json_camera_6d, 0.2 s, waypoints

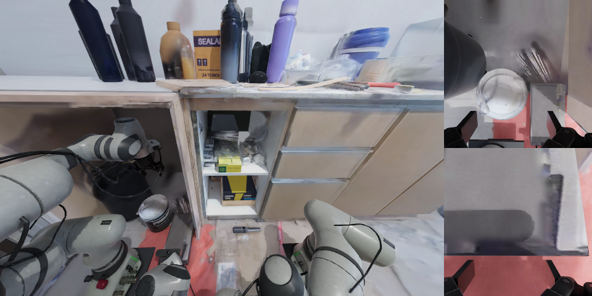R -268 674 698, -2 57 82, 100 0 3, 88. L -395 157 713, -3 76 65, 100 0 4, 88. Camera 949, 2 -84 -54
{"right": {"position": [-0.268, 0.674, 0.698], "rotation": [-0.016, -0.821, 0.571, 1.000, -0.001, 0.026], "gripper": 0.088}, "left": {"position": [-0.395, 0.157, 0.713], "rotation": [-0.033, -0.649, 0.760, 0.999, 0.001, 0.044], "gripper": 0.088}}

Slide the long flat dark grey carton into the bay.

{"right": {"position": [-0.272, 0.644, 0.742], "rotation": [-0.014, -0.858, 0.513, 1.000, 0.002, 0.031], "gripper": 0.088}, "left": {"position": [-0.395, 0.157, 0.713], "rotation": [-0.033, -0.648, 0.761, 0.999, 0.001, 0.045], "gripper": 0.088}}
